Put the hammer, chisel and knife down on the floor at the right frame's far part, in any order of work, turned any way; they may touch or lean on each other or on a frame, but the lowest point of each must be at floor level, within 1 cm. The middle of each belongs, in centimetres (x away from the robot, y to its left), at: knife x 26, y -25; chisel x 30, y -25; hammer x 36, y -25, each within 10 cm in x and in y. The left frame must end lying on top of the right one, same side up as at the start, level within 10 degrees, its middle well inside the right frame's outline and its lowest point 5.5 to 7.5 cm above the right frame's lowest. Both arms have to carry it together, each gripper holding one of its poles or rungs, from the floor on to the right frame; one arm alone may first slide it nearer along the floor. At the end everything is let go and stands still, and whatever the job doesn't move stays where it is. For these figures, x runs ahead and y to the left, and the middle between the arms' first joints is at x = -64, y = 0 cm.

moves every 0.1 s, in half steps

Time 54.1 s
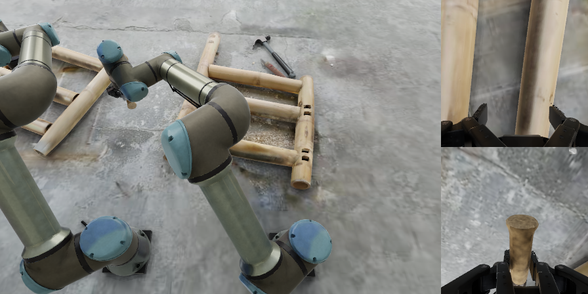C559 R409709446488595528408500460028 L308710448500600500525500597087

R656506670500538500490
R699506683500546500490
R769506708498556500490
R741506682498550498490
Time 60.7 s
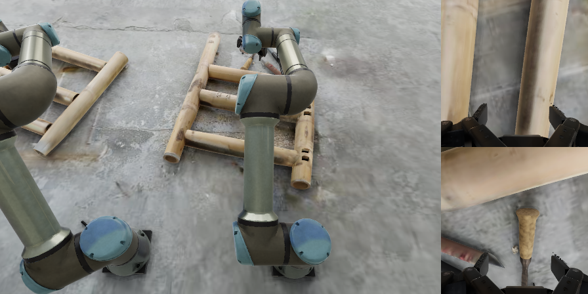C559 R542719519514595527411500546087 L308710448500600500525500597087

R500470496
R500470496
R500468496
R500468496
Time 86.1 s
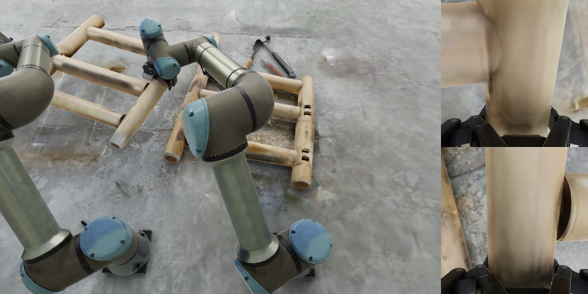C559 R439709456493598517407487535071 L305708465501595530410488541075

R534500503 L532500501
R534500501 L532500501
R534500501 L532500501
R534500503 L532500501
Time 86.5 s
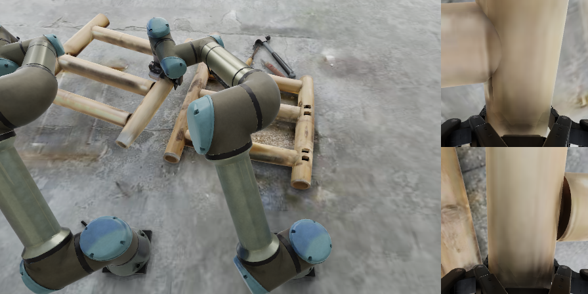C559 R445709457493598517407487535071 L311708466501595530410488541075

R526500502 L526500500
R528502502 L526502502
R530502502 L528504502
R534502501 L534504501
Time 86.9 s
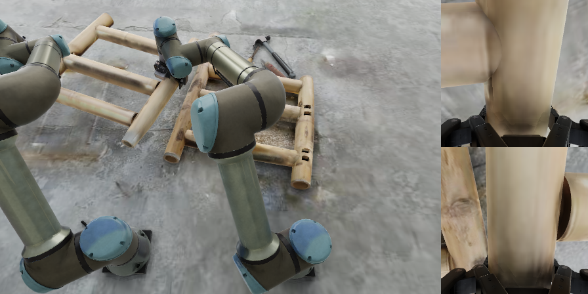C559 R450708458493598517407487535071 L316708466501595530410488541075

R532502501 L532502499
R532502501 L532502501
R534502503 L532502503
R528504502 L526504502
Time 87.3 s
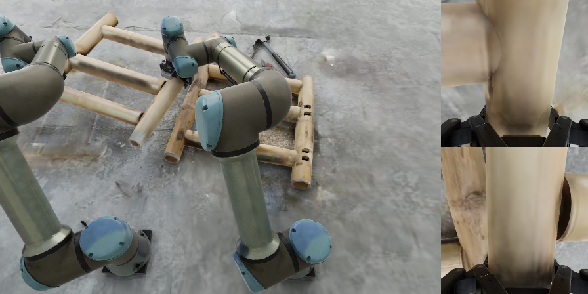C559 R456708458493598517407487535071 L322708467501595530410488541075

R528504502 L526504500
R530504500 L528504500
R534502501 L534502501
R534502501 L532502501
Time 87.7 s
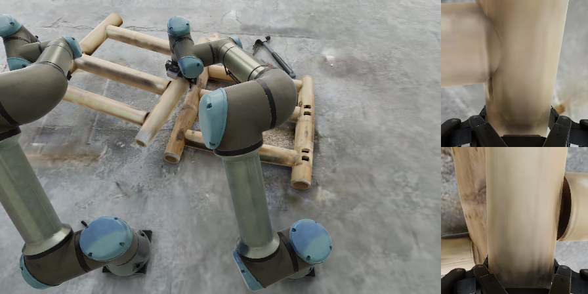C559 R462708459493598517407487535071 L328708468501595530410488541075

R532502503 L532502501
R534502501 L532504501
R528502502 L526504500
R528504500 L526504500
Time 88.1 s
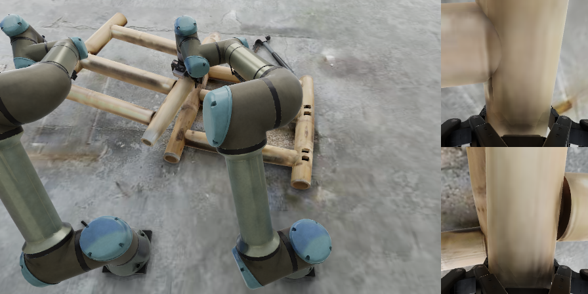C559 R467708459493598517407487535071 L333708468501595530410488541075

R528504502 L528502500
R534504501 L532502501
R534502501 L532502501
R534502501 L532504501
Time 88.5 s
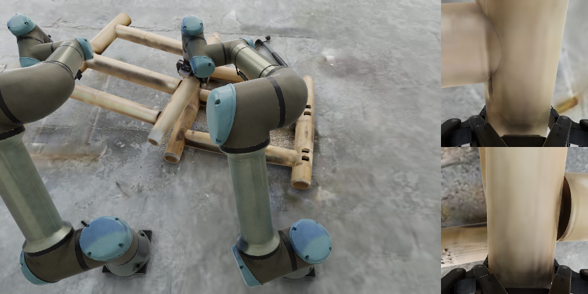C559 R473708460493598517407487535071 L339708469501595530410488541075

R534504501 L532504501
R528504502 L526504500
R528504502 L526504500
R528502502 L528502500
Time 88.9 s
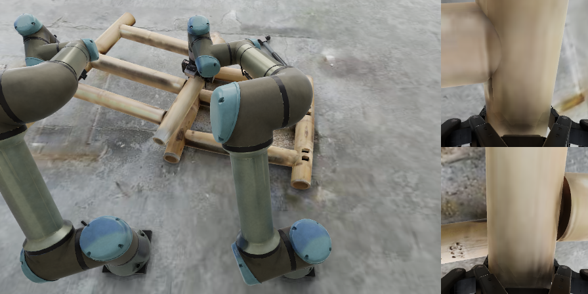C559 R478708461493598517407487535071 L344708469501595530410488541075

R534502501 L532504501
R534502501 L532502501
R534504501 L532504501
R532504501 L532502501
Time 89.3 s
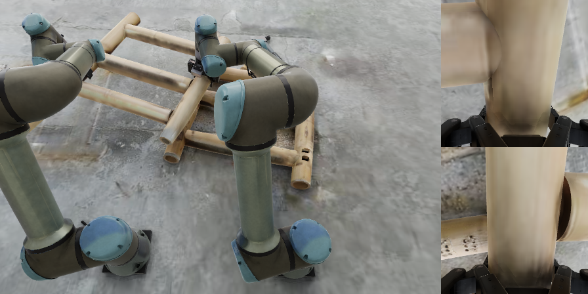C559 R484708461493598517407487535071 L350708470501595530410488541075

R528504500 L526504500
R528504500 L526504500
R530504502 L528504500
R532504501 L532504501
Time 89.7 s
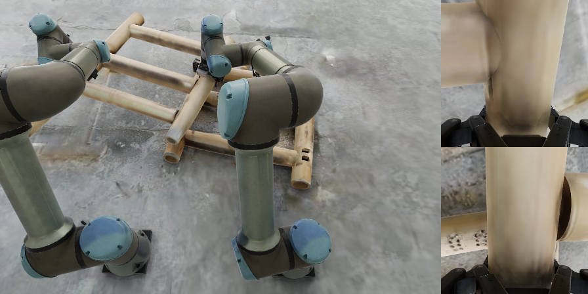C559 R489708462493598517407487535071 L355708470501595530410488541075

R532502501 L532502501
R534502501 L532504501
R534502501 L532502501
R528504500 L526504502
